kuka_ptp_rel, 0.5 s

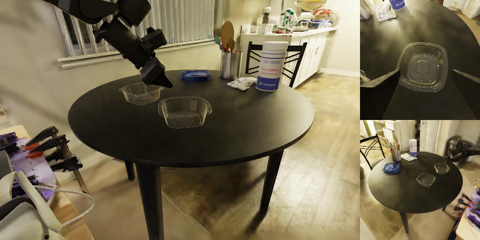R joints -20 104 82 -23 0 12, 471 -173 159, 65 -24 -72, -48 -87 -15, 86. Camera 120 -576 295, 63 62 -46, 69 -72 -3

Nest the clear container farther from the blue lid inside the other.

PTP_REL {A1 -6.35, A2 11.10, A3 1.96, A4 6.26, A5 0.47, A6 3.84}
GRIP(86.0)
